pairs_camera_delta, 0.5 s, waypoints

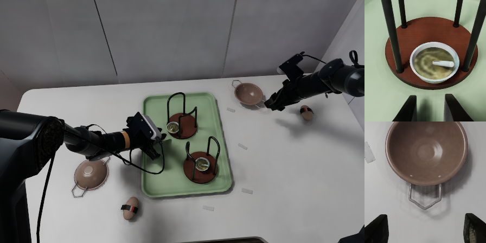R 295 -72 787, -31 16 94, 78 -52 35, 60. L -69 38 784, 70 -12 70, 57 69 -46, 21. Camera 699, 0 -56 -83

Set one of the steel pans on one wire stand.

R: position x=+0 y=+0 z=+0 grip=-1 | L: position x=+3 y=-2 z=-2 rotation rx=+0.6 ry=+0.8 rz=-0.3 grip=-1
